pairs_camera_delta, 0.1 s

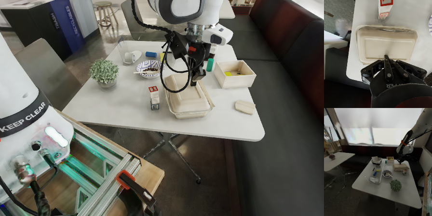R 119 -95 601, 2 72 70, -17 -69 71, 0. Camera 442, -2 -71 -70

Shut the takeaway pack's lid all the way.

position x=-11 y=-51 z=-56 rotation rx=+0.0 ry=+0.5 rz=+0.0 grip=+40
